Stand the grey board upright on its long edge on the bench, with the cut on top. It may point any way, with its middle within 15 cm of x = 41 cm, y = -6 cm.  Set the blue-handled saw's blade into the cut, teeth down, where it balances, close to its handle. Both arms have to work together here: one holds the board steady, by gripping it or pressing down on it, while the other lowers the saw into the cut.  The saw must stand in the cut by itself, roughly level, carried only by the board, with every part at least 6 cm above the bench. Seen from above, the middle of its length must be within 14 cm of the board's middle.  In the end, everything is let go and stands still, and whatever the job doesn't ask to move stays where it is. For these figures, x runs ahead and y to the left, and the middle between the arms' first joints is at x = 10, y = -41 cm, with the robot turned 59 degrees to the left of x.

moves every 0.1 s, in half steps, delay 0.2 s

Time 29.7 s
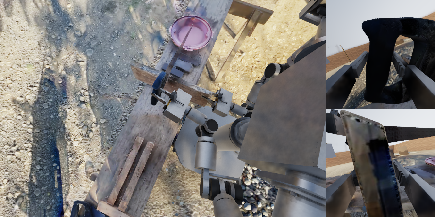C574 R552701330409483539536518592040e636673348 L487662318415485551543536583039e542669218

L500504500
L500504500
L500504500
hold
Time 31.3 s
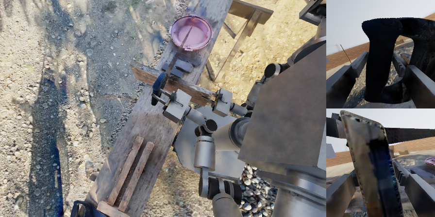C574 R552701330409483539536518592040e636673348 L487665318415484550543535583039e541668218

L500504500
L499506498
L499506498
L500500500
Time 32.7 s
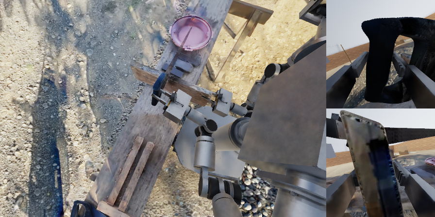C574 R552701330409483539536518592040e636673348 L488665318415484550542536583039e541668218

L504500499
L506500498
L506502498
L503500497
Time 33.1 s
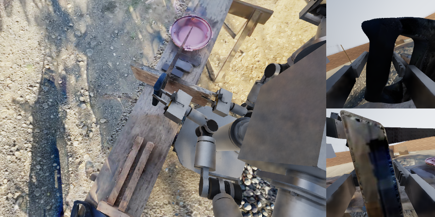C574 R552701330409483539536518592040e636673348 L489665318415484550542536583039e541668218

L503500497
L506500498
L506498498
L500500500
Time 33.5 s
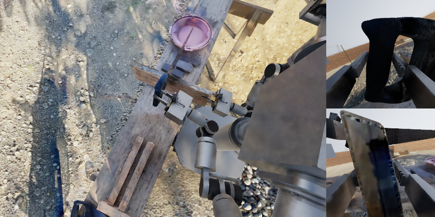C574 R552701330409483538536518592040e636673348 L489666317415484550542537583039e541669217

L500500500500500500490
hold
hold
hold
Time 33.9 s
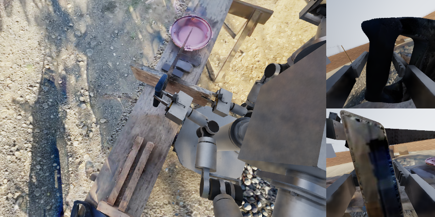C574 R552701330409483538536518592040e636673348 L489666317415484550542538583039e542669217

L498500501
L498502501
L498502501
L497502500
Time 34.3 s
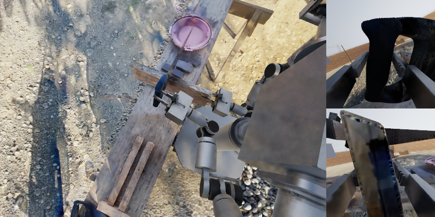C574 R552701330409483538536518592040e636673348 L489666317415484550542537583039e542669217

L498504501
L500506500
L500504500
L500504500
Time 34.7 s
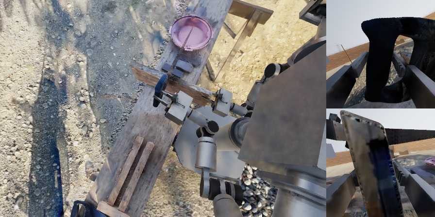C574 R552701330409483538536518592040e636673348 L489667317415484550542536583039e542669217

L500506500
L500506500
L500504500
L500506500
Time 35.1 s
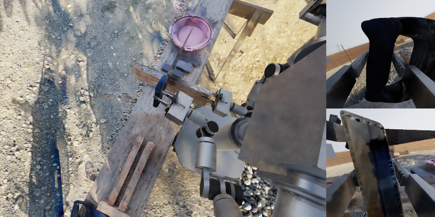C574 R552701330409483538536518592040e636673348 L489668317415484550542536583039e542669218

L498506501
L498506501
L500506500
hold
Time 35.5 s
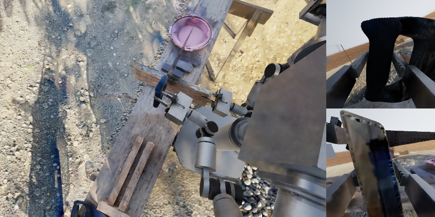C574 R552701330409483538536518592040e636673348 L489669317415485550542537583039e542668218

L500502500
L500504500
L500506500
L500506500
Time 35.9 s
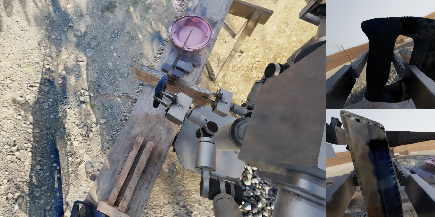C574 R552701330409483538536518592040e636673348 L489669317415485550542536583039e541668218

L500504500
L500504500
L500506500
L500506500
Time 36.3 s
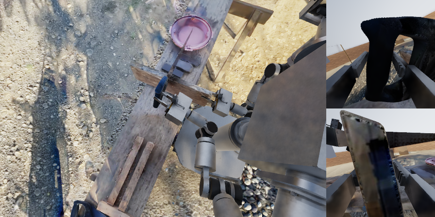C574 R552701330409483538536518592040e636673348 L489671317415485550542537583039e541668218

L501504502
L501506502
L498506501
hold
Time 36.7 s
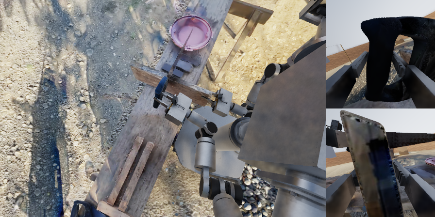C574 R552701330409483538536518592040e636673348 L489671317415485550542537583039e541668218

hold
hold
hold
hold
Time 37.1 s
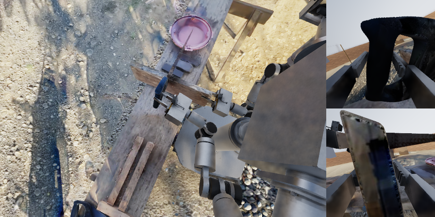C574 R552701330409483538536518592040e636673348 L489672317415485551543537583039e541668218

R500502500500500500519 L500500500500500500520
R500502500500500500519 L500500500500500500520
R500500500502500499512 L500500500500500500513
hold
hold
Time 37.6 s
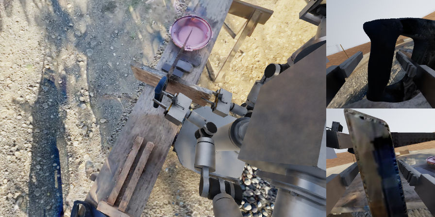C574 R552701330409483538535519592059e636673348 L489672317415485551543537583059e541668218

hold
R512502496501500502519 L509502492500504500505
R522504492501498502519 L520504486500506500505
R527506489 L523508484498506501500
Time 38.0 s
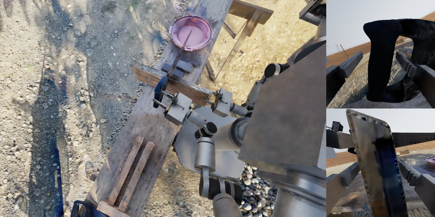C574 R553702329409483537534518592076e637673347 L491670317416484552544535582063e542669216

R525506490 L523506484500508500500
R525504490499498498500 L523508484499508498500e530522460
R519502492 L517506489e534516472
R519500495500496500500 L516502487500506500500
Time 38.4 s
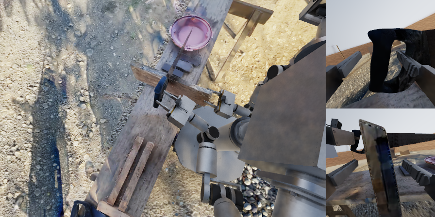C574 R558702327408483536533519592078e639673346 L495671314419484556548536580064e544672210

R522496495500494500500 L516498485500510500500
R522494495 L516500482500510500500
R520496496500496500500 L516498485500508500500e529514463
R519496495500496500500 L513498487500508500500e539512466
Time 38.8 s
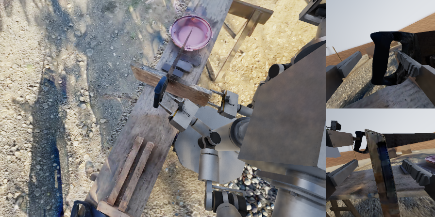C574 R562702326407483534531519593078e642674348 L498671311422483561553536577064e547675203

R515496496501496502500 L513500487500506500500
R517470496501494502500 L513474484500508500500
R523444497502492499500 L515448483500510500500
R513464500 L507466489502506499500e527506476
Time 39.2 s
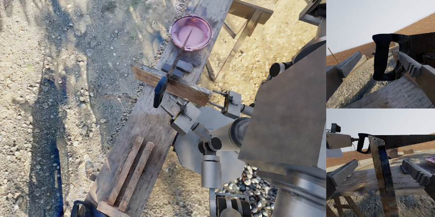C574 R566699324406483530527519594078e644674352 L501668308426483565557536574064e552677196

R503494503 L500496497e523502494
hold
hold
hold
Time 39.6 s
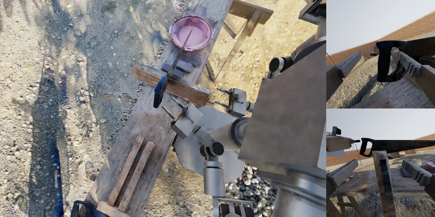C574 R568694325406483528525518595078e645675358 L502665306428484567559537572064e554678192

hold
hold
hold
hold
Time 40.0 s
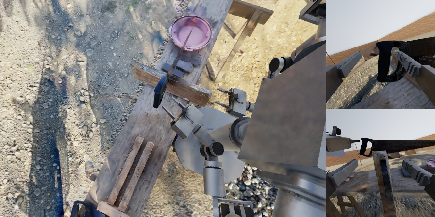C574 R568694325406483528525518595078e645675358 L502665306428484567559537572064e554678192

hold
hold
hold
hold
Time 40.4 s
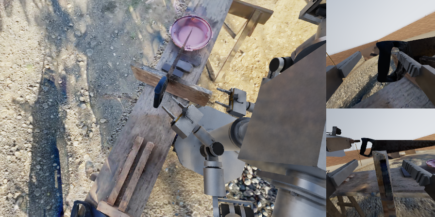C574 R568694325406483528525518595078e645675358 L502665306428484567559537572064e554678192

hold
hold
hold
hold
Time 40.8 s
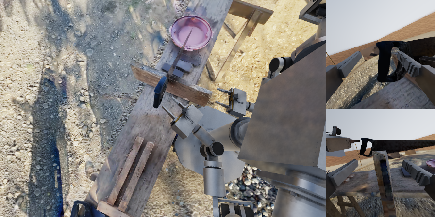C574 R568694325406483528525518595078e645675358 L502665306428484567559537572064e554678192

done
